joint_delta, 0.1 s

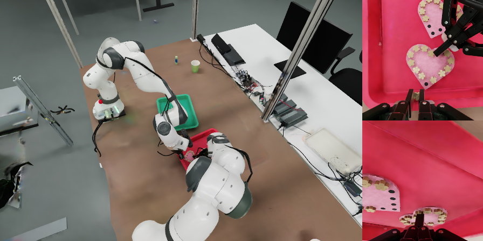R joints 11 39 26 -118 48 139 44, 370 -85 23, -42 57 -70, -80 -60 -1, 0. L joints -50 35 -19 -109 42 141 -98, 293 -43 48, 26 2 -96, 1 -100 -1, 11. Camera 48 -609 1196, 24 56 -79, 92 -40 0

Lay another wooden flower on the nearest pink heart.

R502506498502498503500501 L486551519546521508481489
